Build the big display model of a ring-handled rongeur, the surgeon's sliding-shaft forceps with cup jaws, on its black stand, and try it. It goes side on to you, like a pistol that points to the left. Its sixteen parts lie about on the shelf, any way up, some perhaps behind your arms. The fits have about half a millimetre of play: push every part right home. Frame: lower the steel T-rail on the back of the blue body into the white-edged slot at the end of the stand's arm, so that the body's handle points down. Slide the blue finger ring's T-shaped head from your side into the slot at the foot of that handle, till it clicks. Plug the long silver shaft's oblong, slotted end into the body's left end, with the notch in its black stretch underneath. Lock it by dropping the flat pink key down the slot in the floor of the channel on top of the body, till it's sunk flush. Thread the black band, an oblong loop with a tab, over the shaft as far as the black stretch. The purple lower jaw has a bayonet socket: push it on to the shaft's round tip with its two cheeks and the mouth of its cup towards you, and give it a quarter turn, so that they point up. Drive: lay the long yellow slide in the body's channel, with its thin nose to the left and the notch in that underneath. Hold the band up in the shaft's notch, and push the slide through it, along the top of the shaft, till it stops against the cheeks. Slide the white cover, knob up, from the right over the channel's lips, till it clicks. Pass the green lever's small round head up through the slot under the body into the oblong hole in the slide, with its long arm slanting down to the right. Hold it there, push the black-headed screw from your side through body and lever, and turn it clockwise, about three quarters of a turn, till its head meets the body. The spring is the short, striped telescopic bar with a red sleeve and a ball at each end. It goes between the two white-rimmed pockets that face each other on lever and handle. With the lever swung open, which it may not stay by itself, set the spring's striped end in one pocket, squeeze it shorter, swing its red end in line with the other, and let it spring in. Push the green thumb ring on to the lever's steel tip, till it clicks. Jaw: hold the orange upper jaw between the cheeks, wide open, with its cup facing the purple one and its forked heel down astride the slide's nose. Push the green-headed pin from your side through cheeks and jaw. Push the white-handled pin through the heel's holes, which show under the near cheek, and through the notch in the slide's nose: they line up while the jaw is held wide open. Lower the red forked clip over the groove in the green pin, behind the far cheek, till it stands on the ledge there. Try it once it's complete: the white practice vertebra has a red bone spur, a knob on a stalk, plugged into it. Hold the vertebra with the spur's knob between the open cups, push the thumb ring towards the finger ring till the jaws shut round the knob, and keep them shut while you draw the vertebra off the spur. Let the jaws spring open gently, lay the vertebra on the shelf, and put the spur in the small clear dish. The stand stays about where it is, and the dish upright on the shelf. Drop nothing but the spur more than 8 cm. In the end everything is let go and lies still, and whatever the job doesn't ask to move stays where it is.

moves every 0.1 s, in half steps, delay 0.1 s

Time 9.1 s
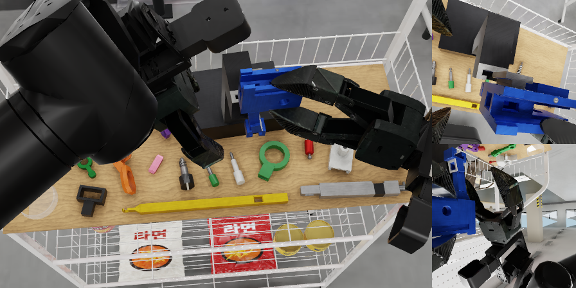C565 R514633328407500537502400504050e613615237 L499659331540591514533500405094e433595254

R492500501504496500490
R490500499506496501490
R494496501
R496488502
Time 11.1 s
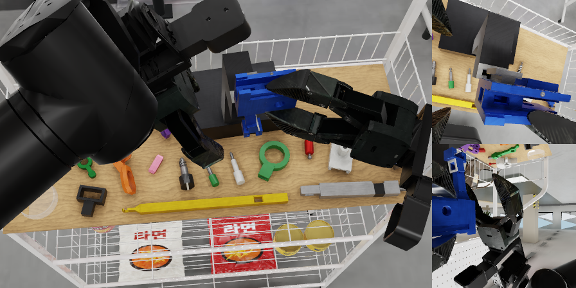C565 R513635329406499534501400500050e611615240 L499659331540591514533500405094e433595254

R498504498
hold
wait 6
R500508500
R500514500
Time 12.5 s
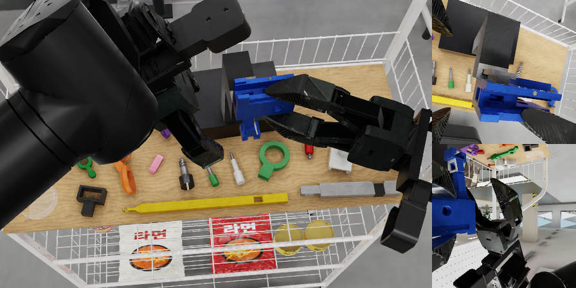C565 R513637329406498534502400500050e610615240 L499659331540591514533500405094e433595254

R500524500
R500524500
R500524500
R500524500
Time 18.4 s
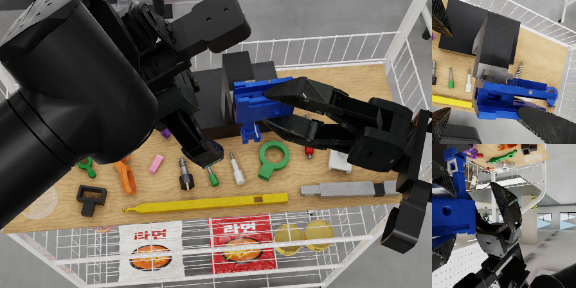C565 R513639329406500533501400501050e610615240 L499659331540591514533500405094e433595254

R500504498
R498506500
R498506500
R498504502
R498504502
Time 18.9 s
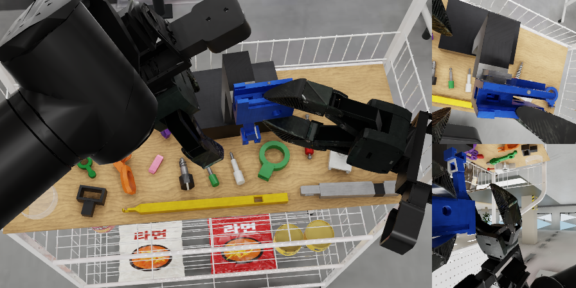C565 R513640329406500534500400501050e609615240 L499659331540591514533500405094e433595254

R500502502
R500502502
hold
R500502500
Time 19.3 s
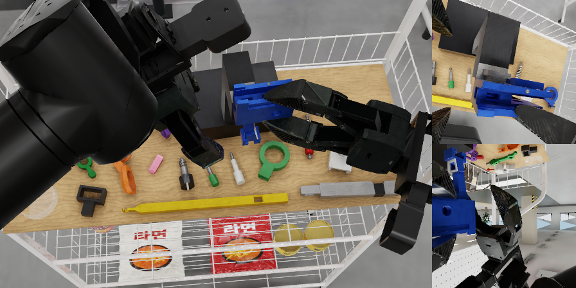C565 R513640329406500534501400502050e609616241 L499659331540591514533500405094e433595254

hold
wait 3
R500500500500500500514
R500498500500500500505
hold
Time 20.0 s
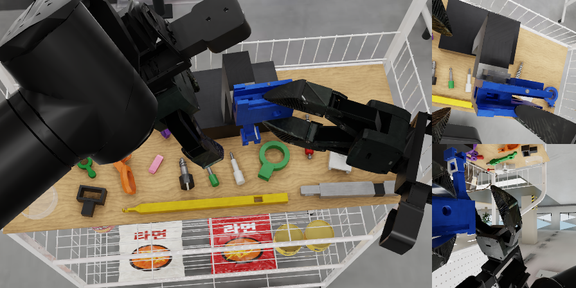C565 R513640329406500534501400501053e609616241 L499659331540591514533500405094e433595254

hold
R500510500
R500518500
R500522500
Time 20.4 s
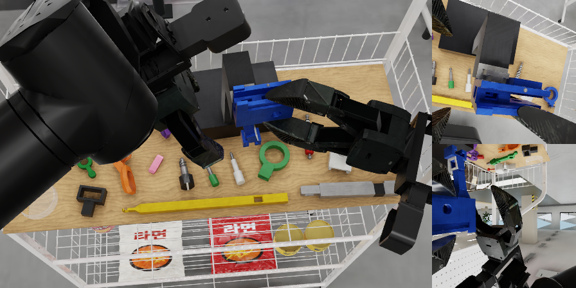C565 R513640329406500534501400501056e609616241 L499659331540591514533500405094e433595254

R498518498
R498514500
R498514500
R498514500
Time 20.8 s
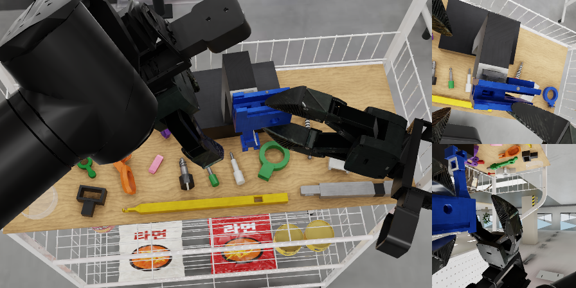C565 R513645329406500534500400501055e608616241 L499659331540591514533500405094e433595254

R498514500
R496508500
R496506498
R498504498
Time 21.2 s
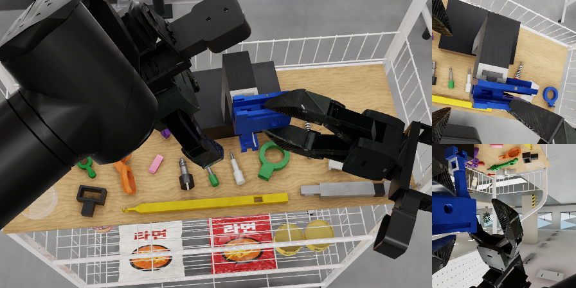C565 R513646329406499534501400501055e607617242 L499659331540591514533500405094e433595254

R498504498
R498504498
R498504498
R498504498
R498504498
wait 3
R500502500500500500508
R500500500500500500508
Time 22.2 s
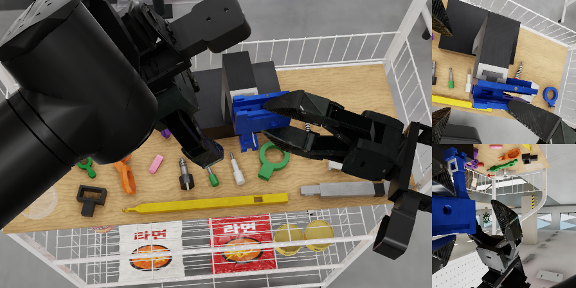C565 R513647329406500534501400501055e607617242 L499659331540591514533500405094e433595254

R500500500500500500507
hold
hold
hold
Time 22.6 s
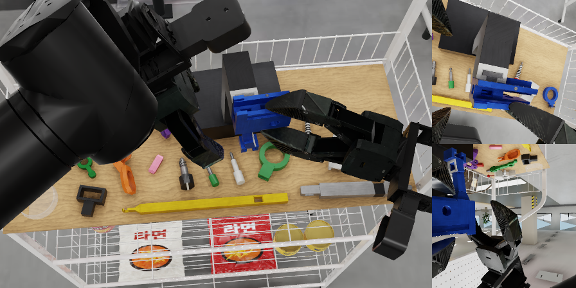C565 R513647329406500534501400501062e607617241 L499659331540591514533500405094e433595254

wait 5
R521500494
R541500486
R560498477490508495496
R565492470481516492500
R542494474487512493500
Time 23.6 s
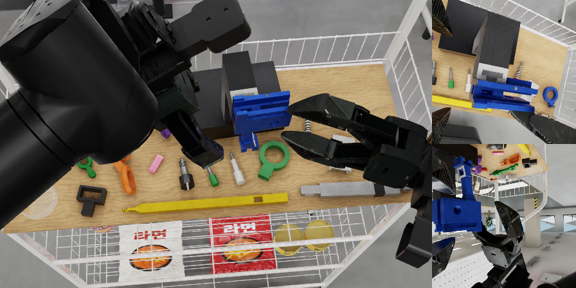C565 R520646327407502536499400504062e612616238 L499659331540591514533500405094e433595254

R530504481485514493500
R533510491479520490500
R541522494475524486500
R532524497475524486500
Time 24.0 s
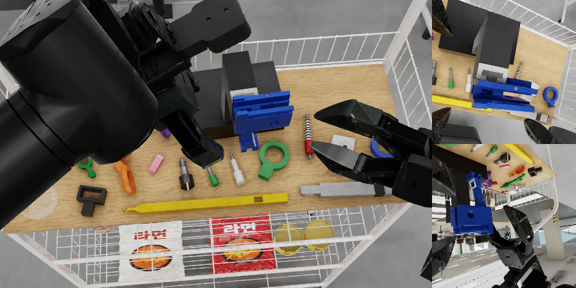C565 R530648324414516548493402521059e624613225 L499659331540591514533500405094e433595254

R530526501475526486500
R530528505475526488500
R528528504475524488500
R530528507475526488500
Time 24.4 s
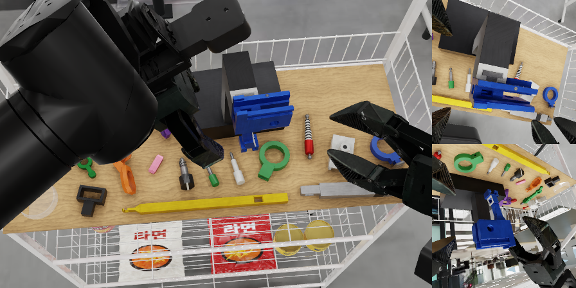C565 R537654325427534559490409540059e630609219 L499659331540591514533500405094e433595254

R529526509475526488500
R530528507475526488500
R529526509475526486500
R525526508475524488500e483522507
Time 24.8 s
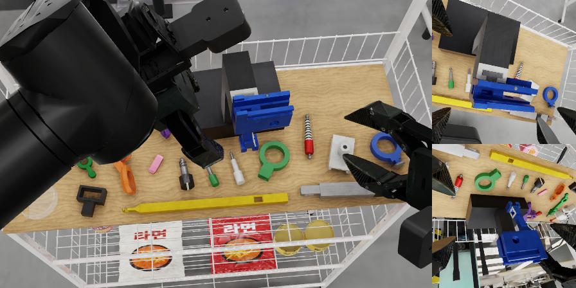C565 R543659328441550563490418556059e631609218 L499659331540591514533500405094e433595254

R523524510475524490500e477526514
R529524513477528488500
R527522512477526486500
R521524510475524488500
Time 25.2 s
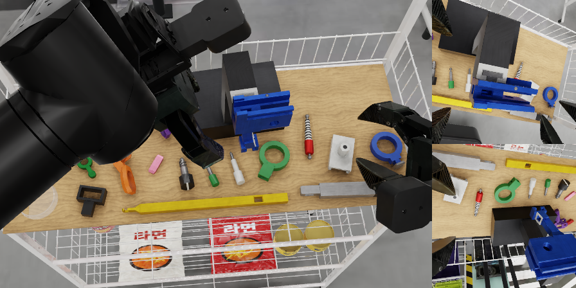C565 R551667330461569561496432574059e626613221 L499659331540591514533500405094e433595254

R525522512475526486500
R525524514475526484500
R521522514475524484500
R523522514475524484500
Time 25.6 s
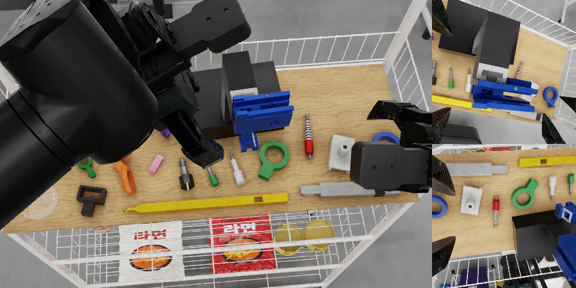C565 R556672331480583552504448585059e618616231 L499659331540591514533500405094e433595254

R523522514475524484500
R523522514476524482500
R525520514476524482500
R525520514476522482500
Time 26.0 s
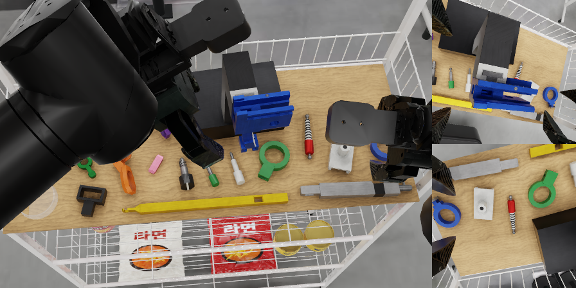C565 R561677333498593537514463592059e607614243 L499659331540591514533500405094e433595254

R527520516476522482500
R523518514478522482500
R519510512485516487500
R517508510489512489500
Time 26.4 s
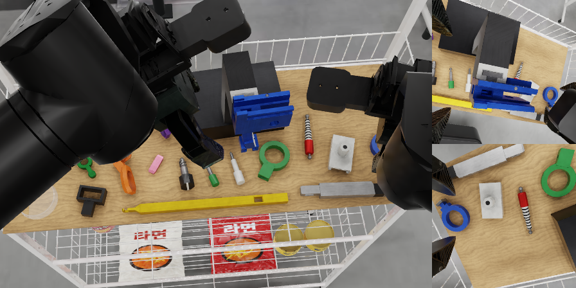C565 R565681335513597521524477594059e594610254 L499659331540591514533500405094e433595254

R518510506489512491500
R512510505489512491500
R512508503489510491500
R510508503489510493500
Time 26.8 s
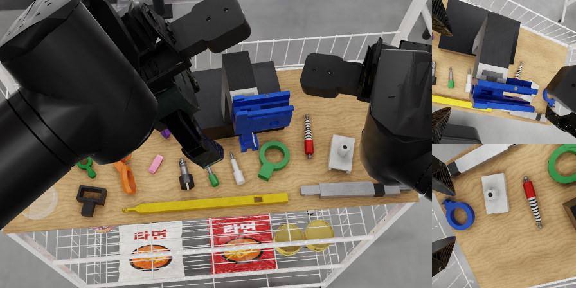C565 R567683336521597512530482594059e586607258 L499659331540591514533500405094e433595254

R512510505489510493500
R510506503492508495500
R506502501
hold
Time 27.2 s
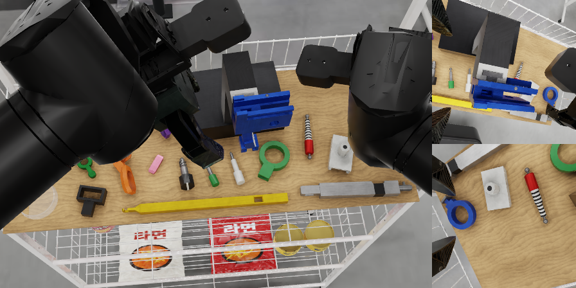C565 R569684337525597505534486593059e578605261 L499659331540591514533500405094e433595254

hold
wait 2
R502514498
R504524498
R507528495498500498500
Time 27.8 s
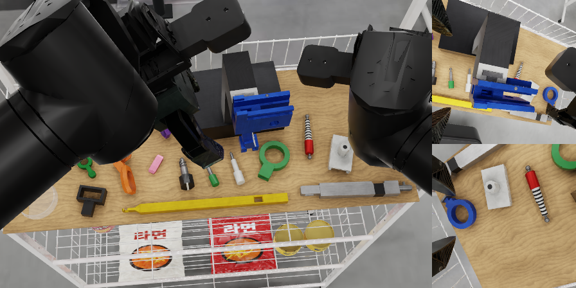C565 R569685337525597505534487593059e577605261 L499659331540591514533500405094e433595254

R504522496
R504518498
R504518498
R504518496
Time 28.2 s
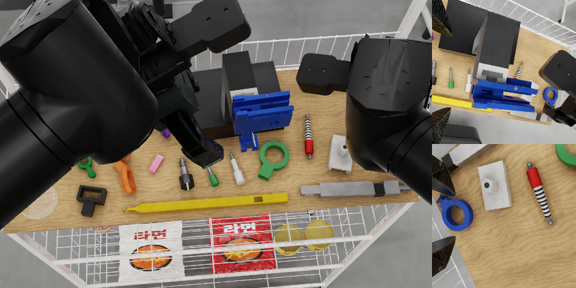C565 R570689337526596504534487593059e575606261 L499659331540591514533500405094e433595254

R504518496
R504516498
R502510498498502500460
R500506498500502500460
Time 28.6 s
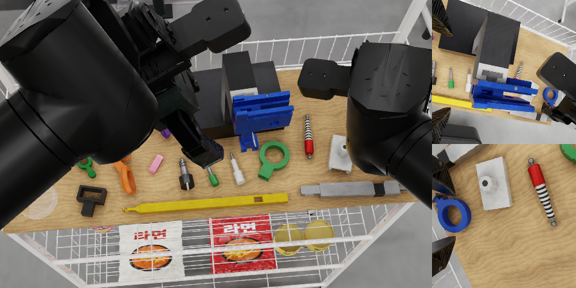C565 R571692337526596504534487593056e574607260 L499659331540591514533500405094e433595254

R500502500500500500460
R500502498500500500460
R502502498500500500460
R502502498500500500460
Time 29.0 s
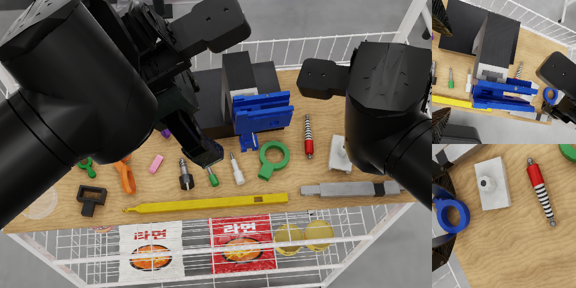C565 R571692337526596504535487593049e574607260 L499659331540591514533500405094e433595254

hold
hold
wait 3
R500480498 L490504495507496495460
R498458498 L479508490513490491460
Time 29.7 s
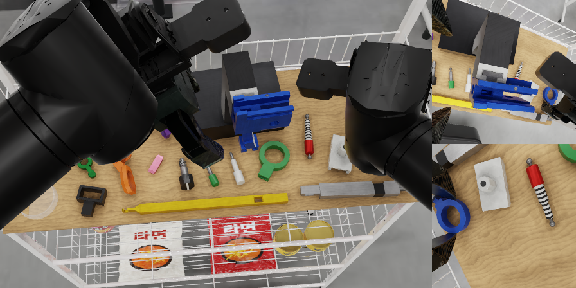C565 R571692336526596503535487593049e575607260 L499659331540590515533501406093e431597253

R485440491491502511490 L466516479517486487460
R472434481482506521490 L464516473523484484460
R472442477480510524490 L463520465526484480460
R466454473478510526490 L472520457528484478469
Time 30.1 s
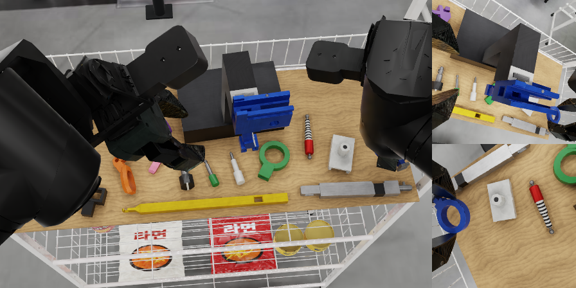C565 R568683332517598492539500592049e579603262 L491662329545583533544512411045e419608241

R469458469475510528490 L480520454530484479481
R471458469475510528490e511462515 L486520451530486479492
R471458469475510528490e513460513 L491522447530488477500
R477458470478510524490 L491524445530488477500
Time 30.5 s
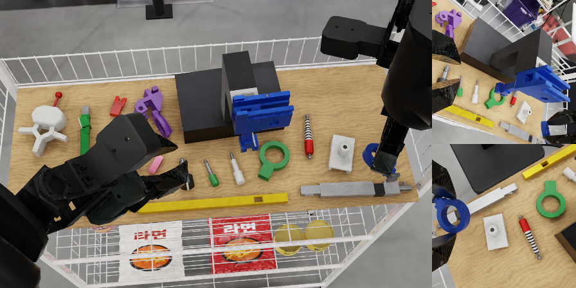C565 R561676323495596473543527586049e581598264 L486665321551565556556524421020e408621217

R473462463477510528490 L489528443528486478500
R469464461477508530490 L489528445528486478500
R464466455479506532490 L491526447528486478500
R462468452481506532490 L489530447528484480500
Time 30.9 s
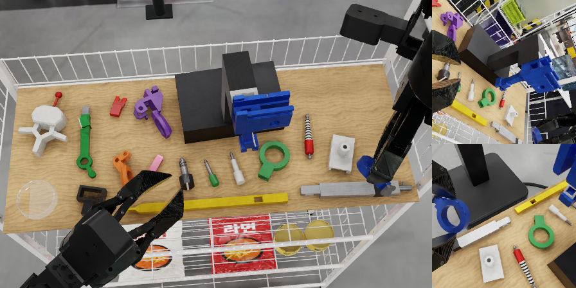C565 R555670316477588459541547578049e584595264 L485667313554544572566530432020e404626195

R462470448483504533490 L494524451528484482500
R459474444485504535490 L502522454528484480500
R473484465492502521490 L503518470515490487500
R466484471494506522490e529498491 L511516471513488489500
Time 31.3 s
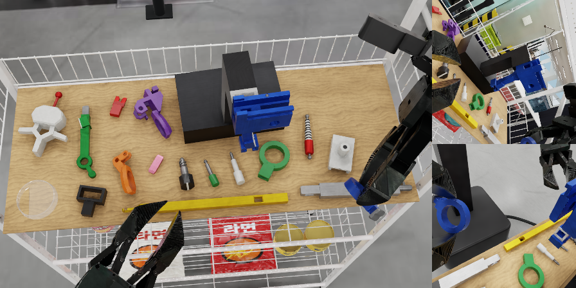C565 R547664304454573449530566569049e594596261 L484670303549518585578534448020e409631180

R447476465491510531490e533500485 L516492475525482486500
R474484478494506518490 L518508474513490489500
R464484479492508519490 L520506480513488493500
R444476473489514529490 L525484484523482490500
